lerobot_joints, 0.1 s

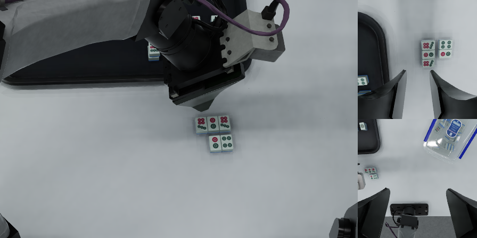R joints -11 85 111 -88 -5 -10, 271 -275 314, 49 0 -87, -1 -100 0, 87. L joints -41 99 67 -37 25 40, 240 -44 66, -3 -53 -85, -100 -5 7, 34. Camera -114 -1 717, 43 -1 -90, 0 -100 1
{"right_j1.pos": -11.5, "right_j2.pos": 84.6, "right_j3.pos": 111.2, "right_j4.pos": -87.8, "right_j5.pos": -5.2, "right_j6.pos": -9.5, "right_grip.pos": 100, "left_j1.pos": -40.7, "left_j2.pos": 99.2, "left_j3.pos": 66.6, "left_j4.pos": -36.5, "left_j5.pos": 24.6, "left_j6.pos": 40.3, "left_grip.pos": 40}

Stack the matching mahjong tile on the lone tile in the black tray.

{"right_j1.pos": -11.5, "right_j2.pos": 84.6, "right_j3.pos": 111.2, "right_j4.pos": -87.8, "right_j5.pos": -5.2, "right_j6.pos": -9.5, "right_grip.pos": 100, "left_j1.pos": -46.2, "left_j2.pos": 95.0, "left_j3.pos": 62.6, "left_j4.pos": -29.5, "left_j5.pos": 20.7, "left_j6.pos": 33.5, "left_grip.pos": 41}
